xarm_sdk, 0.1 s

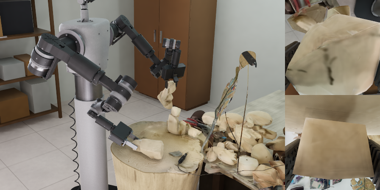R 376 -195 63, 87 7 -49, -6 100 3, 59. L 417 301 237, -19 21 -96, -70 -71 -2, 61. Camera 948 -1675 914, -32 88 -34, 94 34 0
right.set_servo_cartesian([375.8, -195.3, 62.6, 176.8, 60.9, -179.3])
right.set_gripper_position(628)
left.set_servo_cartesian([417.4, 301.1, 236.7, -178.9, 16.2, -44.3])
left.set_gripper_position(649)

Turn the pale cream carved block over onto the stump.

right.set_servo_cartesian([377.2, -196.3, 61.0, 176.8, 58.8, -179.3])
right.set_gripper_position(203)
left.set_servo_cartesian([417.4, 301.1, 236.7, -179.0, 16.1, -44.3])
left.set_gripper_position(213)
